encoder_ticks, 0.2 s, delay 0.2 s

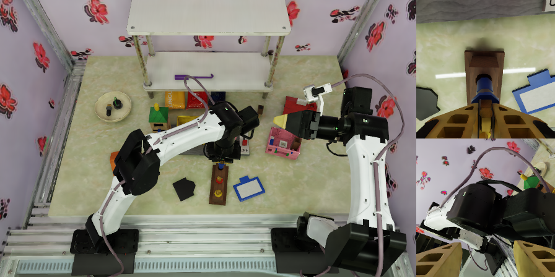R joints -12 65 67 -65 -83 -8, 224 -183 348, 26 96 -11, 52 -24 -82, 41. L joints -58 126 113 -76 0 -51, 233 -56 101, 0 0 -100, -9 -100 0, 10. Camera -166 -4 952, 49 -1 -87, -1 -100 0
1912,2790,2810,1305,1101,1963,41,1385,3478,3330,1182,2052,1463,10

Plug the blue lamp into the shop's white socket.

1912,2790,2810,1305,1101,1963,40,1343,3249,3103,1361,1945,1538,0
